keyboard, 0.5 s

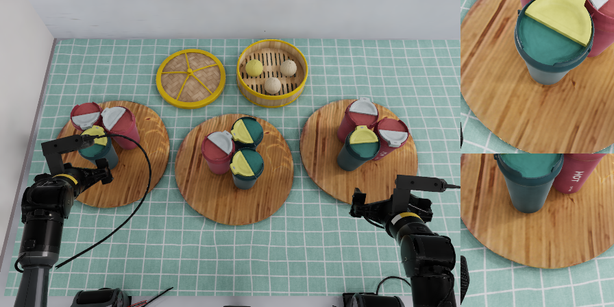R 322 746 217, 11 74 66, 99 -5 -11, 99. L -350 753 278, -17 81 56, 96 1 28, 99. Camera 969, -1 92 39, 100 1 0

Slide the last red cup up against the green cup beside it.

L> d10 f6 s27 i2 e5 j1
